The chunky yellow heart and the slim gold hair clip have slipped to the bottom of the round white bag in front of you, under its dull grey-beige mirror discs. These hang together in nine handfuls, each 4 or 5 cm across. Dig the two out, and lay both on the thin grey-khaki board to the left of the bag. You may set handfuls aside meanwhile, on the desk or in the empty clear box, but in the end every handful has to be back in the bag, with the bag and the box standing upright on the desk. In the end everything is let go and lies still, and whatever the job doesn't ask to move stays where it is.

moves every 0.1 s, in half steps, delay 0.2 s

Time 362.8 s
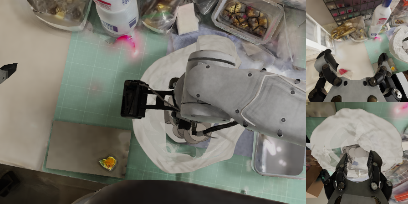C580 R511746287486599506510496599061e583650253 L426702305535556575591500458120e413692184

R498516496
R498512496
R497510497
R497506497
R498504496
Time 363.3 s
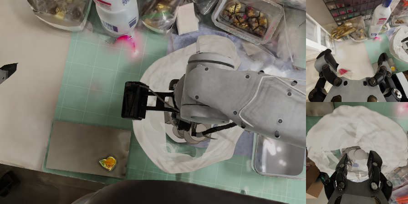C580 R511749287486599506510496599061e582651252 L426702305535556575591500458120e413692184

R498502496
R498502496
R498502496
R497502497
hold
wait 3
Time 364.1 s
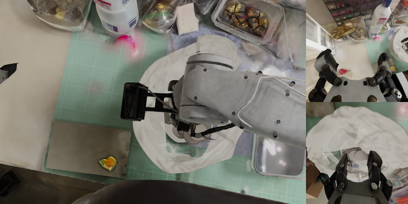C580 R510749287486599505510496599060e582651253 L426702305535556575591500458120e413692184

R500500500500500500494
R500500500500500500494
R500500500500500500489
R500500500500500500489
R500500500500500500489
R500500500500500500489
R500500500500500500494
